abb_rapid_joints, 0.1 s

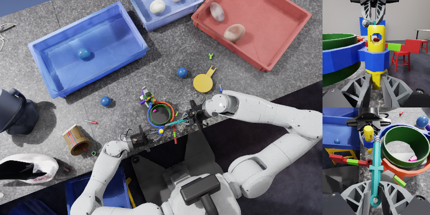R joints 49 -17 -59 -127 64 24 36, 322 -117 201, 11 61 -78, 99 -15 2, 13. L joints 40 -32 -3 -92 -56 -26 -49, 324 21 119, -7 -99 -14, -100 7 -2, 11. Camera 191 77 1257, 22 -10 -97, -41 -91 0
T_ROB_R: MoveAbsJ [48.9,-17.5,-58.5,-127.4,63.7,24.0,36.0], vmax, fine, tool0;
T_ROB_R: g_MoveTo 12.8;
T_ROB_L: MoveAbsJ [40.3,-31.8,-3.4,-92.3,-55.9,-25.7,-49.4], vmax, fine, tool0;
T_ROB_L: g_MoveTo 10.7;

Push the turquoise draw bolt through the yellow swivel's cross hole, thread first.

T_ROB_R: MoveAbsJ [47.2,-18.9,-58.8,-126.6,62.6,21.4,36.4], vmax, fine, tool0;
T_ROB_R: g_MoveTo 0.0;
T_ROB_L: g_MoveTo 0.0;
